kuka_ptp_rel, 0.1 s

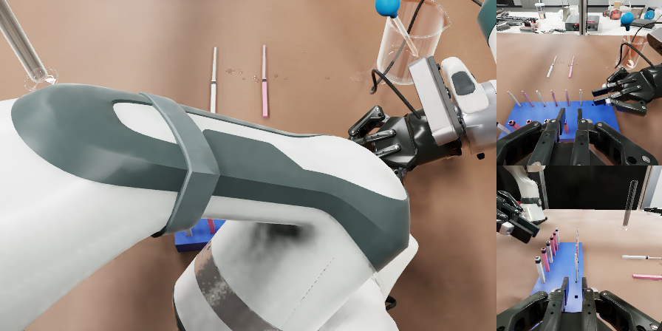R joints -14 46 44 -125 85 144 -161, 401 -76 67, -13 92 -37, 99 14 0, 22. L joints -85 29 9 -114 66 125 -131, 310 -24 133, 79 9 -60, 10 -99 -1, 22. Camera 6 0 706, 52 6 -85, 5 -100 -5

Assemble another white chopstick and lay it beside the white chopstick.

L: PTP_REL {A1 -2.31, A2 3.13, A3 0.12, A4 1.92, A5 1.25, A6 -3.68, A7 -2.82}
L: GRIP(21.8)
